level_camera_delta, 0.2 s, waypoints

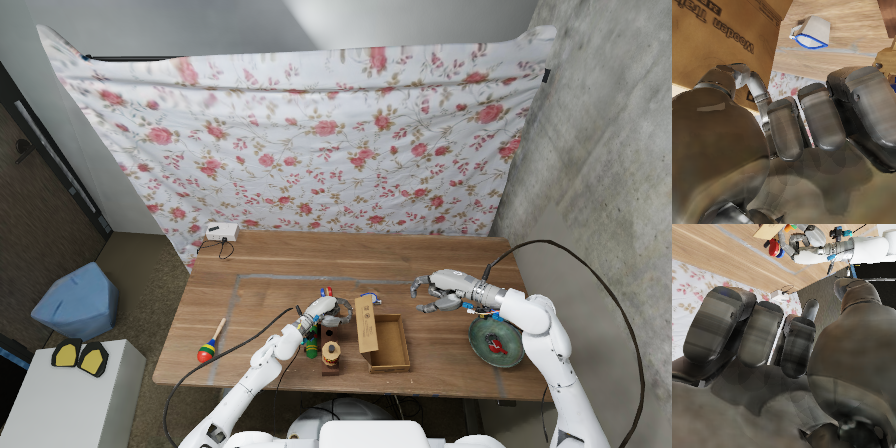R 224 861 489, -58 81 -9, 23 6 -97, 24, tips -56 -145 233, -53 -176 233, -29 -144 135, -8 -146 131, 11 -151 124. L 63 1162 604, 77 64 -2, 3 0 100, 0, tips -59 162 217, -61 167 217, -32 151 125, -12 153 123, 9 160 116. Camera 1332, 0 75 67, 100 0 0

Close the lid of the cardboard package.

R500500500500501500501t500500500i500501500m500500500r500500500 L533486497501500497500t500499500i500500500m500500500
